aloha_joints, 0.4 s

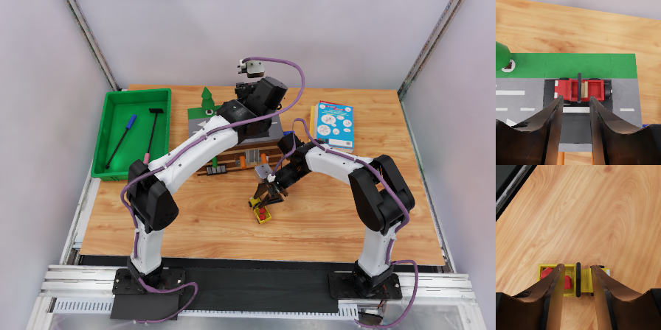R joints 32 108 69 -43 -64 -82, 227 -4 83, -42 80 -44, 88 47 1, 29. L joints -45 113 114 -39 -47 -30, 440 28 277, 89 15 -43, 16 -99 0, 24. Camera -164 19 960, 51 1 -86, 2 -100 0
[-0.782, 1.971, 1.984, -0.688, -0.828, -0.527, 0.26, 0.560, 1.890, 1.204, -0.749, -1.122, -1.433, 0.32]

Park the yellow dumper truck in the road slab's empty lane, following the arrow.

[-0.782, 1.971, 1.984, -0.688, -0.828, -0.527, 0.27, 0.559, 1.909, 1.150, -0.642, -1.114, -1.387, 0.31]
